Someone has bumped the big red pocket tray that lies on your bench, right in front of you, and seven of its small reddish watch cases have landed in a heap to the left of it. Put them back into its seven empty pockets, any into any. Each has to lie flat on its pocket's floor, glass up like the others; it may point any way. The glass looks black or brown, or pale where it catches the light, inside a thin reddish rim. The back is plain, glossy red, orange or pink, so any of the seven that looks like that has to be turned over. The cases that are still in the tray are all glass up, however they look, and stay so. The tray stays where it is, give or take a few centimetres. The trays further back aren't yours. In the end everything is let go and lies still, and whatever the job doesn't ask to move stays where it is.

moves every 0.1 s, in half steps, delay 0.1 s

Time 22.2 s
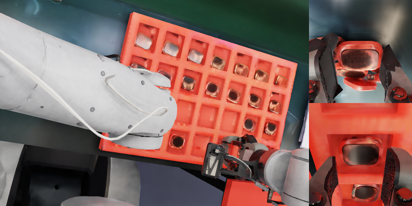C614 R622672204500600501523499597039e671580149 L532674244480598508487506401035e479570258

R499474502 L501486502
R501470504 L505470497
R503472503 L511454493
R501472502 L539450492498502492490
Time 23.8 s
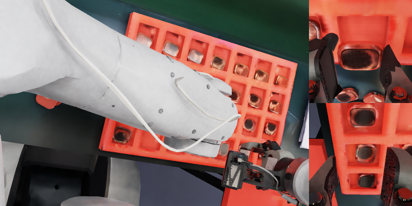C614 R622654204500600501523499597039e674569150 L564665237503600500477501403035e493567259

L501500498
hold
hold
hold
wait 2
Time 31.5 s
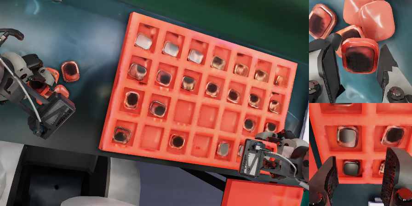C614 R631652210500600501522499597039e675565150 L520665244552585488441525423030e435557238

R527496516 L591468451500482523490
R525496516 L595482446500482523490
R525496516 L596490441498482523490e577556556
R524496514 L594492440498482523490e595568555
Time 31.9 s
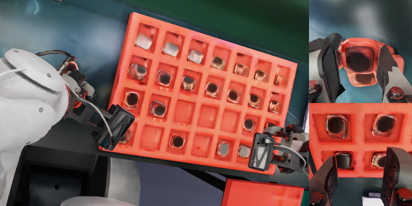C614 R635651213500600501522499597039e676564150 L536662237538593495449516415030e445562245

R525496516 L598494441498480523490
R525494516 L596498441498480525490
R520496513 L597504445498482523490
R515496510 L595510446498482523490e650570506
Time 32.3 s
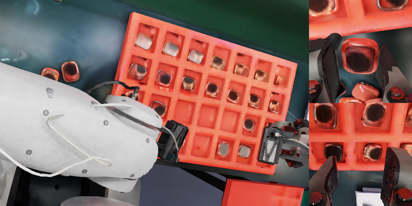C614 R640650215500600501522499597039e676563150 L555662226520598500463507408030e470574253

R510498506 L590512449500480523490e646558490
R505500505 L588512448498480523490
L568508461499486519490
L552506472499490513490
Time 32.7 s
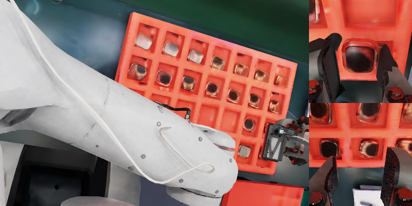C614 R641650216500600501523499597039e676563150 L572664217503600501476502403030e498582252

L528506482500494508490e561480496
L519504487499496504490e547468506
L505502505
L499500504
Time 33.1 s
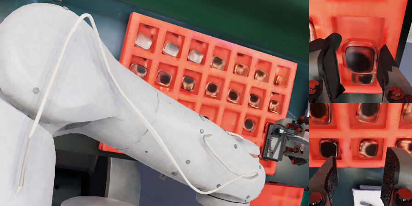C614 R641650216500600501523499597039e676563150 L576665215500600501479501402030e507581251

hold
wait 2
L498508499506502498490
L498516499509500496490
L499520496507500496490
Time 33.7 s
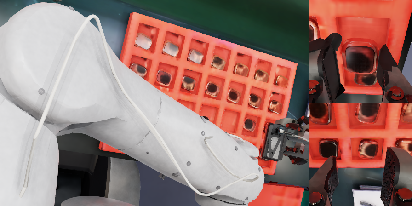C614 R641650216500600501523499597039e676563150 L576667216502600505480505402030e508580251

L499520496503502497490e513486503
L499518496503502497490e516480504
L497510505
L498508501
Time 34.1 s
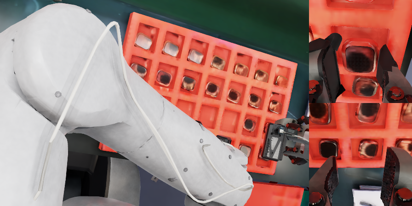C614 R641650216500600501523499597039e676563150 L575670215504600507479507403030e509579251

L501508502
L500512500
L499514498e510492499
L499510498e511490501
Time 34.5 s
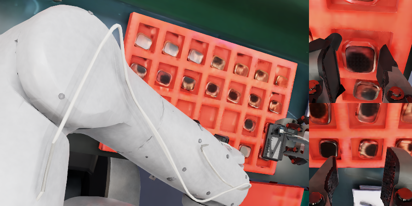C614 R641650216500600501523499597039e676563150 L575672215504600506479507402030e510579251

L499504504
hold
hold
hold
L500500500500500500514
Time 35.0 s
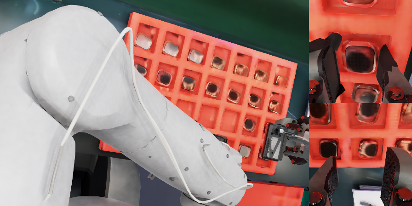C614 R641650216500600501523499597039e676563150 L575672215504600507479508403030e511578251

L500500500500500500506
L500496500
L500494500
L500482500
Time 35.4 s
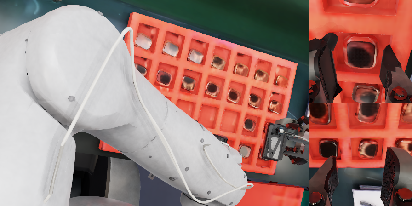C614 R641650216500600501523499597039e676563150 L575672215504600507479508403036e510577252

L500470500
L487458514500494500500e487466520
L470452529498490501500e468456527
L447464558496486501500
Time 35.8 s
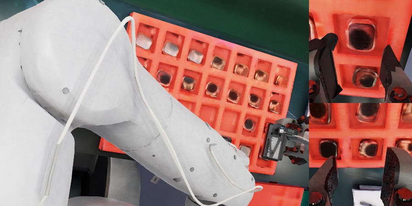C614 R641650216500600501523499597039e676563150 L572664217503600506482507402035e506573254

L428478573496478501500
L418490580497474503500
L419494577495476503500
L417504578495476503500
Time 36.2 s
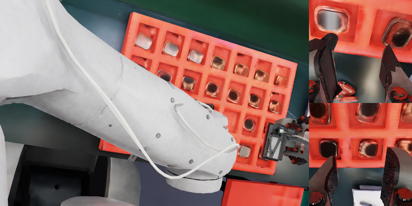C614 R641650216500600501523499597039e676563150 L555662234500600502500502400035e487567259

L417510578495476503500
L423516570495478503500
L431520566497478503500
L445518550497484503500
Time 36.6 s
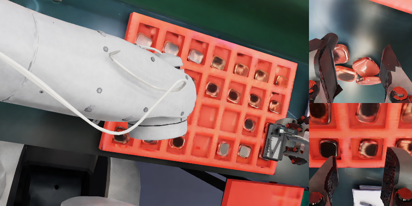C614 R641650216500600501523499597039e676563150 L540665248498600499514499401035e472565258

L458514536497488503500e461508487
L475510521498492501500e475510490
L483506513
L491502506
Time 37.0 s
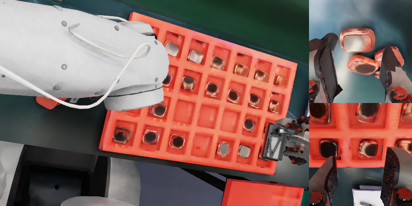C614 R641650216500600501523499597039e676563150 L536667252497600497519498402035e467565257

L497502503
hold
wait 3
L498504499500498500505
L495508497500498500505
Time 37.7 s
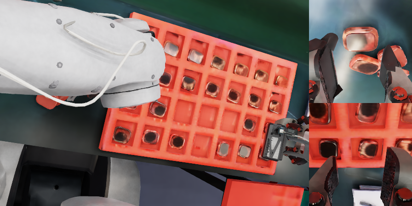C614 R641650216500600501523499597039e676563150 L535667253498600498519498402038e466565256

L491510498
L491510498
L492510500
L492510500
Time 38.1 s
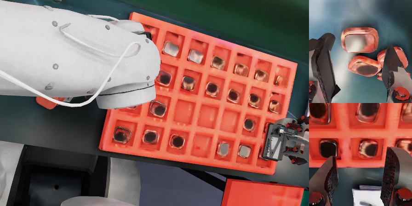C614 R641650216500600501523499597039e676563150 L534669252498600498519498402040e466566256

L494506500
L495508497502500499500
L496510499
L493512496
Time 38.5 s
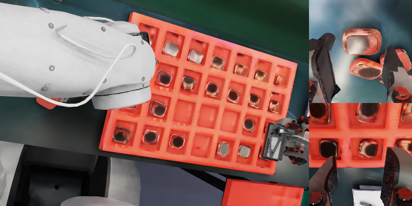C614 R641650216500600501523499597039e676563150 L533671252498600499519499402040e465567256

L493510498
L493510498
L494512500
L496508499
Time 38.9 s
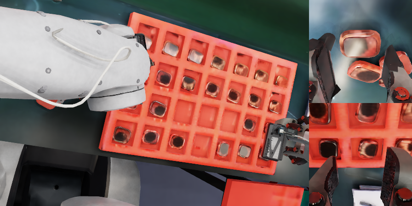C614 R641650216500600501523499597039e676563150 L532672252498600499519499402040e465567255

L498508499
L498510499
L498512499
L499512498
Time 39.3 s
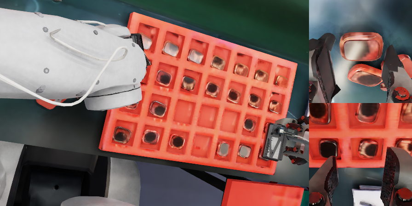C614 R641650216500600501523499597039e676563150 L532674252498600499520499402040e465568255

L499512498
L499512498
L499506498
hold
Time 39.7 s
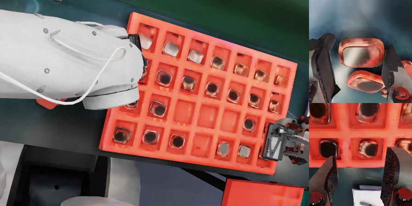C614 R641650216500600501523499597039e676563150 L532676252498600499520499402040e466569255

hold
hold
R519500495 L499500498502502499482
R537500490 L499500498502502499482
R557500483 L499500498500500500488
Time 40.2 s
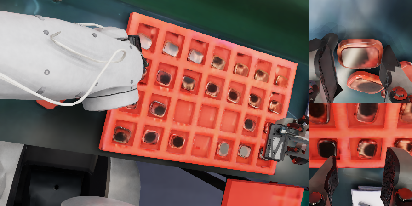C614 R644650216499600502522498597039e676559149 L532676252498600499519500402035e466569255

R563500479 L500500500500500500488
R562500477 L500492500500500500488
R555500479 L500486500
R539502483 L504468501
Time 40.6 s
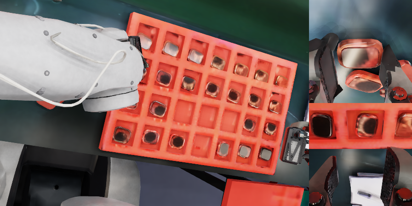C614 R655649214500600502522498597039e676551146 L532675251498600499519499402035e466568255

R526502489 L509452502
R513502493 L543448491501508498490
R505502495 L572450481501514498490
R501502496 L593462469501518498490
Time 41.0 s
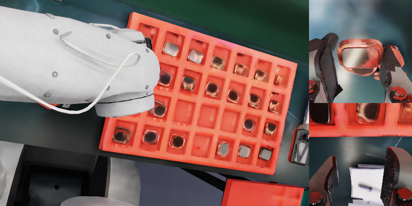C614 R658650213500600502523498597039e676548146 L538666249498600499514499401035e470566257

R501502496 L598476470502518499490e581520510
R499502496e499488504 L599484468502518499490e588524504
R499502496e499486504 L600488465499518498490
R501500496 L600492463499518498490
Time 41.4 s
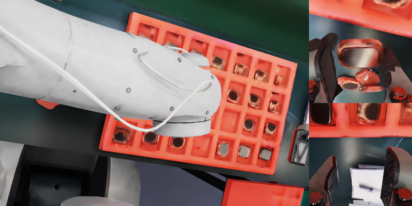C614 R658650212500600501523499597039e676547146 L558662242498600500501500400035e487569258

L598496466501518498490
L598502464502518499490
L598508464500518500490
L594510465499516498490
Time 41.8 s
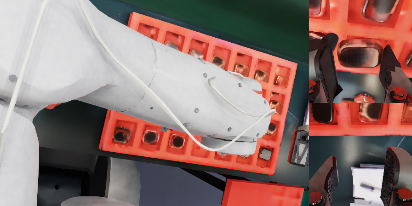C614 R658650212500600501523499597039e676546146 L580663234498600500487500401035e508572254

L589512468500514500490
L569510473500512500490e572500468
L553506480502508499490
L531504494502506499490
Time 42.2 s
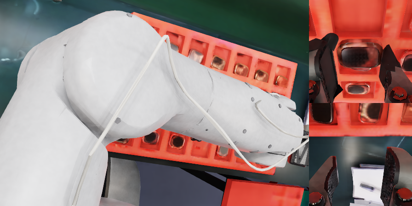C614 R658650212500600501523499597039e676546147 L592665229498600500479500402035e520573249

L522502496
L510502499
L503500497
hold
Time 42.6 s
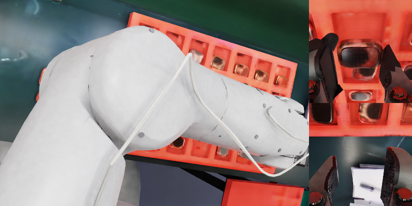C614 R658650212500600501523499597039e676546147 L595665229498600500478500402035e523573247

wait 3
L502508499502502499490
L502518501
L502520499
L501516502
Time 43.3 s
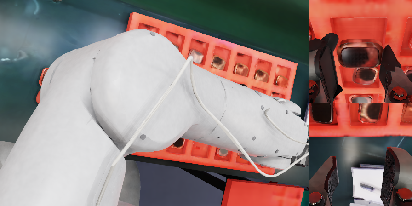C614 R658650212500600501523499597039e676546147 L595668229499600501477501403035e524574247

L500514500502500499490
L500508500
L500508500
L501510502
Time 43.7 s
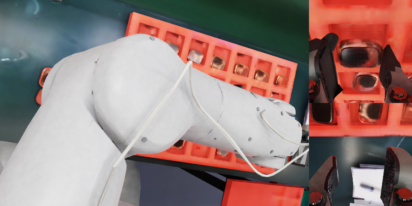C614 R658650212500600501523499597039e676546147 L595670229499600502478501403035e524575246

L500512500
L499510498
L500506500
hold
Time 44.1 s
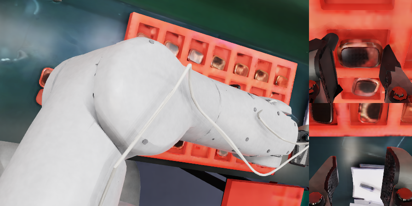C614 R658650212500600501523499597039e676546147 L595672229499600502478501403035e524576245

hold
hold
hold
L502500499500500500514
L500498500500500500505
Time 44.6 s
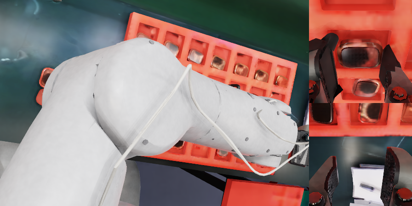C614 R658650212500600501523499597039e676546147 L595672229499600502478501403037e524576245

L500496500
L500494500
L501482502
L499470502
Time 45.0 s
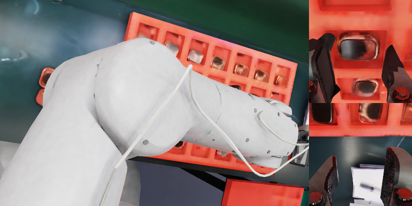C614 R658650212500600501523499597039e676546147 L595669228499600502477501403040e522574247

L479458506501502498500
L459452509503504497500
L429464513505506495500
L408480512506508492500
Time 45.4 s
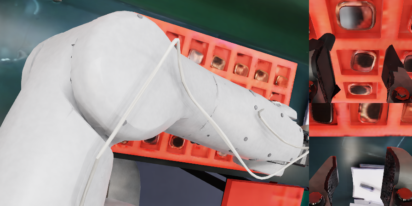C614 R658650212500600501523499597039e676546147 L587662229502600504475504403040e515571252

L392492512504510493500
L392494512504510493500
L392496514506510492500
L393498512504510493500
